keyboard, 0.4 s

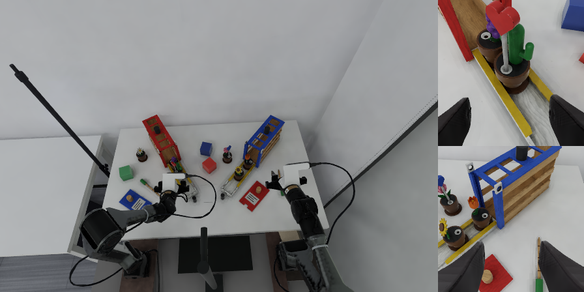R 217 805 412, -10 56 82, 99 0 12, 45. L -215 947 451, -3 59 80, 100 2 2, 65. Camera 1032, -2 83 56, 100 2 0

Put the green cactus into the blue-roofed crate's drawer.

R> x1 L> f29 w41
